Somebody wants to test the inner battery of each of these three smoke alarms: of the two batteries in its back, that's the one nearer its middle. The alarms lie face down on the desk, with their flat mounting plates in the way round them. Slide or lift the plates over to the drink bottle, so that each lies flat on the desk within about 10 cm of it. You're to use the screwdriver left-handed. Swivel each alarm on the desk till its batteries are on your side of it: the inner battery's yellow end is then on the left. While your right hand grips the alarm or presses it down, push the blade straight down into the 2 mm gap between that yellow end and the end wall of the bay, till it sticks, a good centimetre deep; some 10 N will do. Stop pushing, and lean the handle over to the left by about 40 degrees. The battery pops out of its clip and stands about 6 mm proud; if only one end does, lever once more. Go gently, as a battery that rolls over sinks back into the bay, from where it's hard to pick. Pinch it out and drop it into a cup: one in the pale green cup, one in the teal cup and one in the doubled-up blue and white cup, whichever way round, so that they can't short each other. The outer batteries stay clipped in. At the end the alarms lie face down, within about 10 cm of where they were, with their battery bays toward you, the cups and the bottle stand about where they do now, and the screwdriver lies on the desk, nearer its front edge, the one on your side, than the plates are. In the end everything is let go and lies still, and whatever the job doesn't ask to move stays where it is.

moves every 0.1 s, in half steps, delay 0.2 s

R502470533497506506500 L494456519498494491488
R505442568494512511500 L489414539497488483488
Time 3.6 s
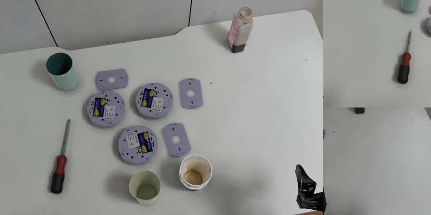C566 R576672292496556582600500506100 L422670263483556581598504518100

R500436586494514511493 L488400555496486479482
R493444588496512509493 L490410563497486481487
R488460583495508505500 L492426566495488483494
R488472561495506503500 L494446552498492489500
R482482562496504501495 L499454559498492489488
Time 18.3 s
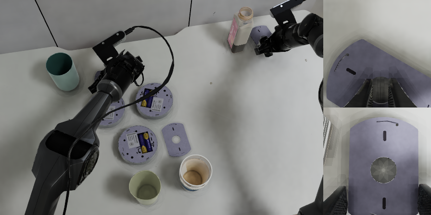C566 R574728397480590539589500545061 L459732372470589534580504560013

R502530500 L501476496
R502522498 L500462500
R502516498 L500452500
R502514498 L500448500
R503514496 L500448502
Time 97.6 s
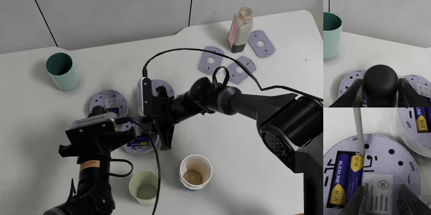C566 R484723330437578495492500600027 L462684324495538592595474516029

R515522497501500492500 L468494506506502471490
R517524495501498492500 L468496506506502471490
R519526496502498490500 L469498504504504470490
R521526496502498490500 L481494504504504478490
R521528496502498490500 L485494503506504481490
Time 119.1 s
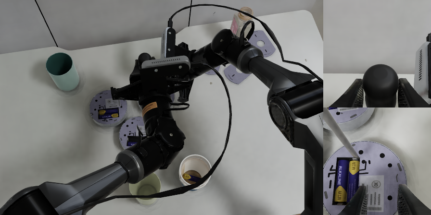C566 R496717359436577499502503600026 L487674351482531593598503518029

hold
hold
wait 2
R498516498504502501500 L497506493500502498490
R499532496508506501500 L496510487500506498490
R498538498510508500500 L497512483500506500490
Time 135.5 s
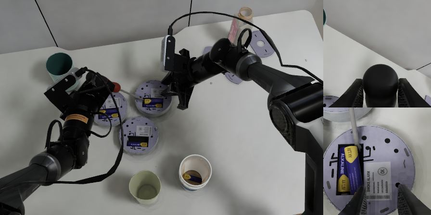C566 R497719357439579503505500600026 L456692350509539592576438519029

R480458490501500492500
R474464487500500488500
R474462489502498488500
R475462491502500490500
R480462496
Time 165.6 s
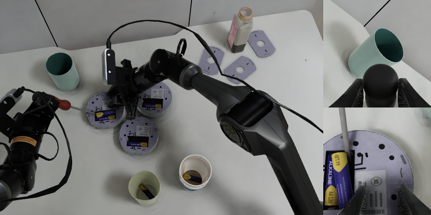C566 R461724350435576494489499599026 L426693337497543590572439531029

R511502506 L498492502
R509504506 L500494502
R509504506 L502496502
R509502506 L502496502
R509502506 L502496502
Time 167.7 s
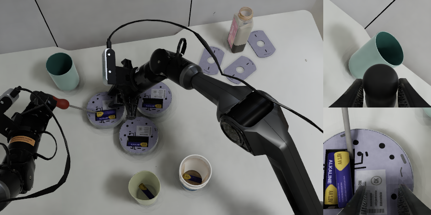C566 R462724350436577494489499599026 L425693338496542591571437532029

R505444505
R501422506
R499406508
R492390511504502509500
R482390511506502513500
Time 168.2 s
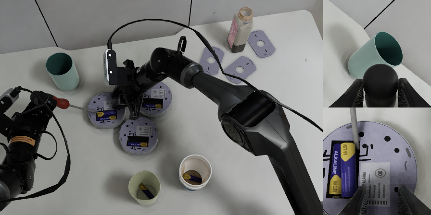C566 R464724349440580491487501599026 L425692338496542591571437532029

R476396510507504516500
R473418501507504507500
R473434493507504497500
R468442486505502493500
R466444485505502493500
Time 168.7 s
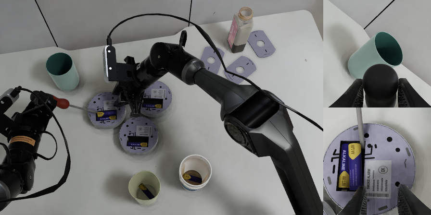C566 R465720348443582491487502599026 L425692338496542591571437532029

R470448488503502494500
R474448495
R474446497504504503500
R472446497506502503500
R471446494506502503500
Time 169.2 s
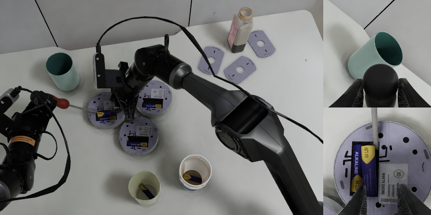C566 R464721344455589490486504599026 L425692338496542591571437532029

R471446492504502503500
R472444495503504505500
R474442499502504509500
R475438503504502511500
R474436507506502513500
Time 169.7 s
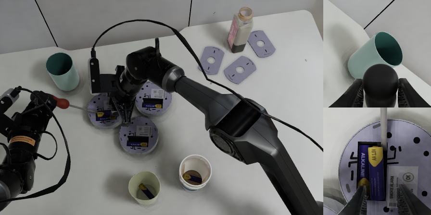C566 R464723342461592490486505599026 L425692338496542591571437532029

R474436507506502513500
R475438505505504515500
R477444504504502513500
R481458503502502511500
R488474500501502506500
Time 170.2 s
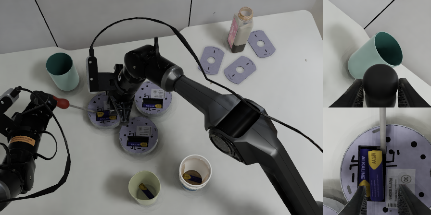C566 R462720343460591491486504599026 L425692338496542591571437532029

R496490497
hold
hold
hold
hold
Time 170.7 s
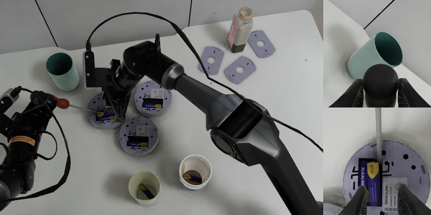C566 R460716343456590492487503599026 L425692338496542591571437532029

R486526489502504500500
R470548478504508499500
R471542482504508501500
R481532492504504501500
R497530504
R502532509
R504534509
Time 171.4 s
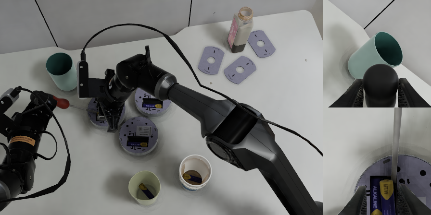C566 R456720339456589494490502599026 L425692338496542591571437532029

R504528509
R504522509
R504516509
R502514509
R503514507
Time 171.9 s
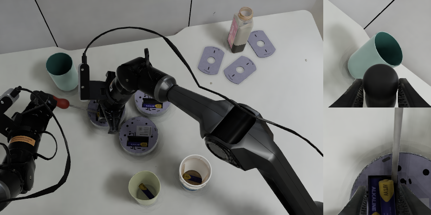C566 R456723339456590494490501600026 L425692338496542591571437532029

R503512505
R503508505
R501504504500500500481
R502500502500500500481
R500500500500500500492
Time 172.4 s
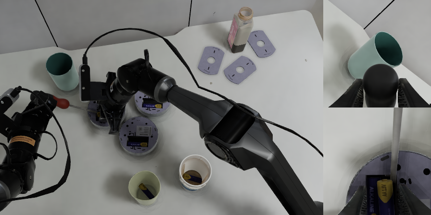C566 R456725339456590495490501600021 L425692338496542591571437532029

R500500500500500500495
R500500498500500500495
R500500498500500500495
R500492500 L494492501
R500484500 L488486500
R500464498 L482482499
R500446498 L482480499
R500450500 L486488499
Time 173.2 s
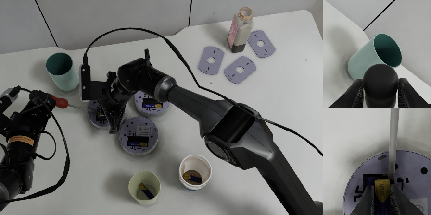C566 R456724339456590495490501600013 L424691338496541591572438531029

R499460504 L484484499
R499474504 L478480500
R502482502 L476476499
R502484502 L482484499
R502484502 L486488497
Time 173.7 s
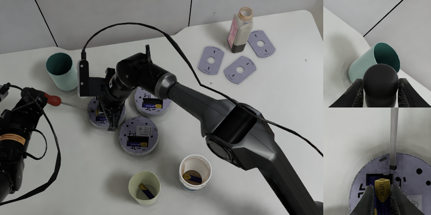C566 R456720339456590494490502600013 L421687337496541591572438531029

R502486502 L486490497
R500488502 L484488499
R500494502 L484488499
L484488499
L484488499
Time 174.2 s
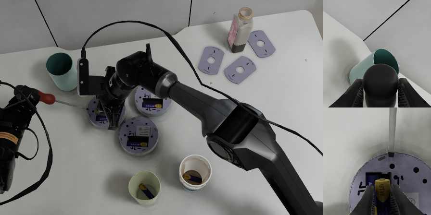C566 R456718340456590495491501600013 L418684337497541591572438531029

L488492500
L492496500
L492500500
L492500500
L494500501
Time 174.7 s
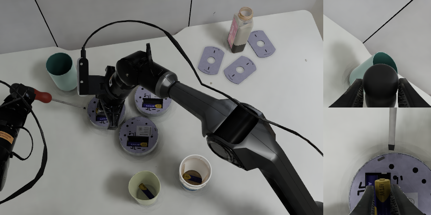C566 R456718340456590495491501600013 L417682337497541591572438530029

L494500501
L496500499
hold
hold
hold
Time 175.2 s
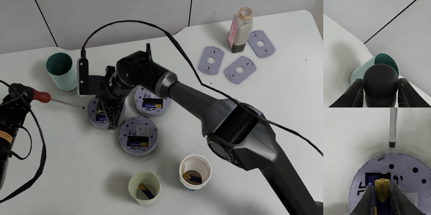C566 R456718340456590495491501600013 L416682337497542591571437531029

hold
L482506488493488493490
L466512477487476485490
L460524464480468476490
L459534458477464471490
L469542451475466471490
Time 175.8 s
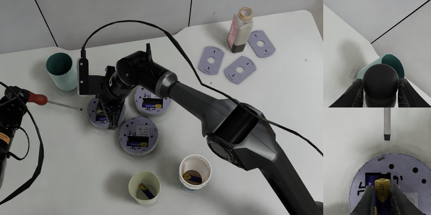C566 R456718340456590495491501600013 L413683335492546589566436539029

L476548446473468470490
R472486499499500514490 L483556442471470470490
R445470498498502530490 L490562437471470468490
R426454504502504543490 L497570432470472468490
R418446513503506547490 L501572429468472467490
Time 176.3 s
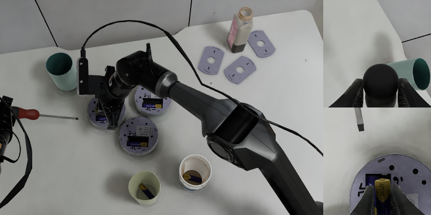C566 R455717340454588495491501600013 L407689326483562577542434562029

R443464510502504533490 L504552448476480477490
R446462514504506531490 L508552449476482477490
R443458520503508535490 L511556443474480475490
R454468518503508529490 L511546453479484480490
R453462524504510531490 L516550446475484479490
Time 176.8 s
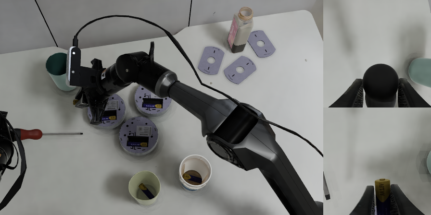C566 R442708342433574498494498600013 L407698315483576563519440578029

R449454531505514536490 L519554441472482476490
R449446543507520540490 L525562432467478471490
R449442551506524542490 L530566426464478467490
R459448557505528540490 L535564425462476466490
R466454563503530537490 L539564426460478466490
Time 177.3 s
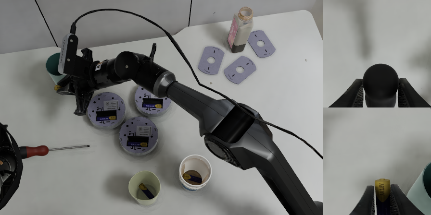C566 R433698348417556507505494600013 L410706306488587548501451587029

R477472569502534533490 L542562427460478466490
R484486572499538528490 L544558429458478465490
R498514575494542521490 L548552432458478465490
R508538575491542515490 L549548434458478465490
R507534548493528507490 L550540442460478466490
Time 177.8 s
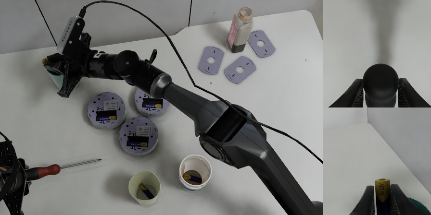C566 R427691362410534528528496596013 L416714295502596527479474594029

R504524523495516503490 L549534448460478466490
R501508506500506502490 L549528456459478468490
L551526459460478466490
R496504497 L551522465460478466490
R497506495 L553518469460478466490
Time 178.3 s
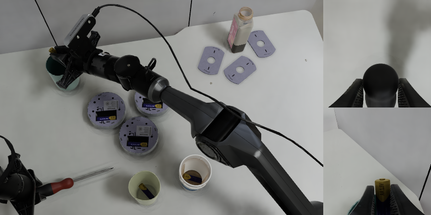C566 R429695370414531542544501590013 L424720287519598506462502593029

R497506495 L552516475460478466490
R499506496 L551514479460480464490
R498504498 L538510483468486474490
L528516483479492482490
L517520483488496490490
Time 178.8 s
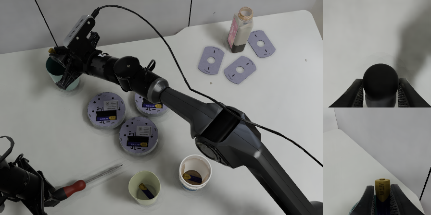C566 R429696370415531542544500590013 L432723285538592489453530583029

L516524483489498492490
L513520484493500495490
L511520484493500495490
L511522484493500495490
L512524480493500495490
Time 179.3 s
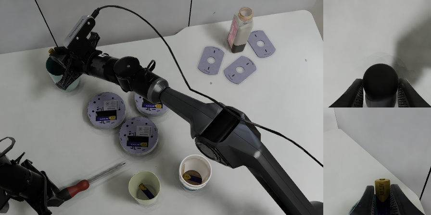C566 R429696370415531542544500590013 L433726285542590486451535580029

L512526480493500495490
L512520478493500495490
L512514478491500494490
L513510476491500494518
L513510476491500494518
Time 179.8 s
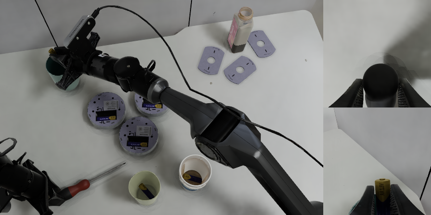C566 R429696370415531542544501590013 L433728286542590487452534581029

L513508476491500494512
L513508476491500496500
L510508480493500497500
L509504485494500497500
L505502493
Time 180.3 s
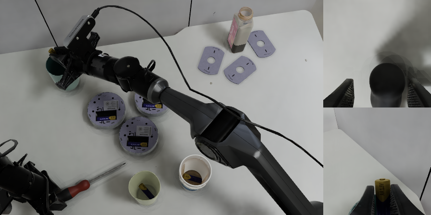C566 R429696370415531542544501590013 L434729284543589485452536580045

L503500496
hold
hold
R496504499 L502478498
R494506499 L500458498
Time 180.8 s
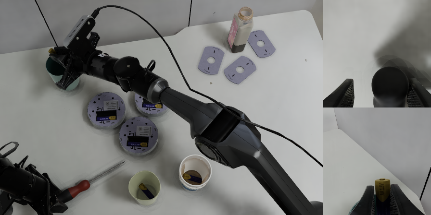C566 R429696370415531542544501590013 L434730283544588484452538579045

R494506499 L500460500
R496510499 L495458503
R498514502 L490460508
R500514502 L487458514
R500510502 L488470512
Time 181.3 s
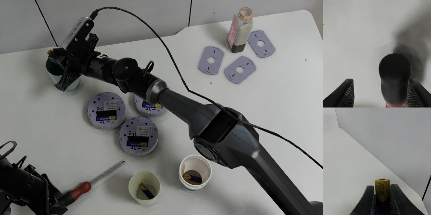C566 R427697369415531542544500590013 L435724281545587482453541578045

R500508502 L490474512
R500508500 L490476510
R500508500 L490474512
R500508500 L490474512
R500510500 L488472512
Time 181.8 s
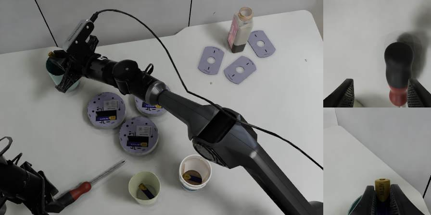C566 R427699369415531542544500590013 L435720282546587482453541578045

R500514500 L488474510
R502510500 L490480510
R502506500 L492486511
R502504500498500500515 L492488511
R502504500498500500515 L492490511
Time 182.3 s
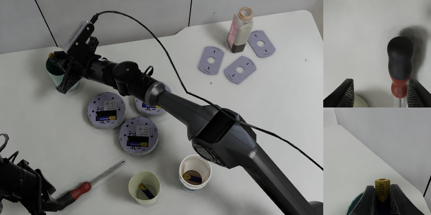C566 R427700369415531542544500590013 L434716282546587482453541578045

R502504500498500500511 L492490511
L492492509
L495496505
hold
hold
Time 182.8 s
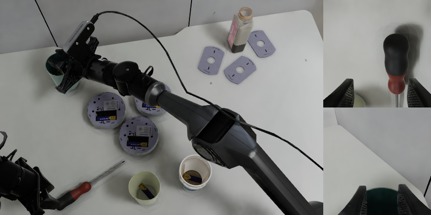C566 R427700369415531542544501590026 L433715283545588483453539579045

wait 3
R500480500
R500458500
R507444497
R511430496
R516428493
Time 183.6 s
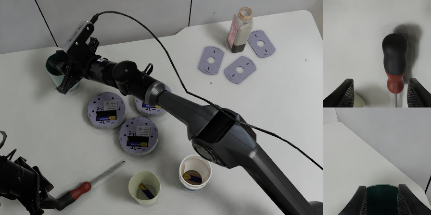C566 R428700369415533541544501590026 L433715283544588483453539579045

R518438491
R513462494
R507476497
R502486498
R502488500
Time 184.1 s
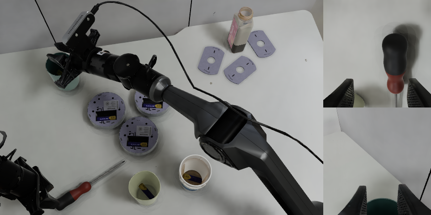C566 R430690368415532541544501590026 L433715283544588483453539579045

R500486500
R500484500
R500486500
R500490500
R500494500
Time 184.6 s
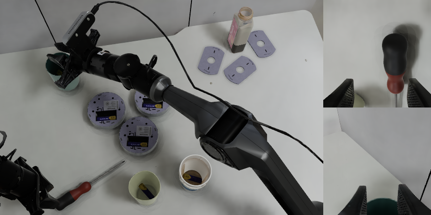C566 R430690367415532541544501590026 L433715283544588483453539579045

hold
hold
hold
hold
hold
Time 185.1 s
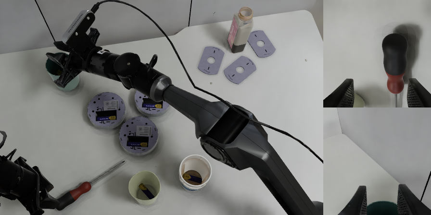C566 R430688367414531541544501590026 L433715283544588483453539579045

hold
hold
hold
hold
hold
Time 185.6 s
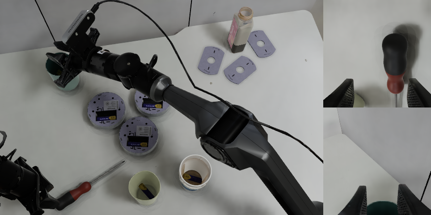C566 R430688367414531541544501590026 L433715283544588483453539579045

hold
hold
hold
hold
hold
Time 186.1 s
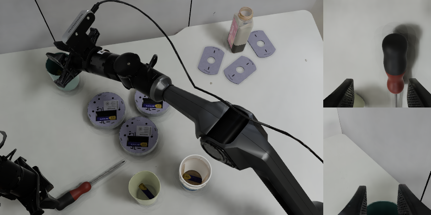C566 R430688367414531541544501590026 L433715283544588483453539579045

done
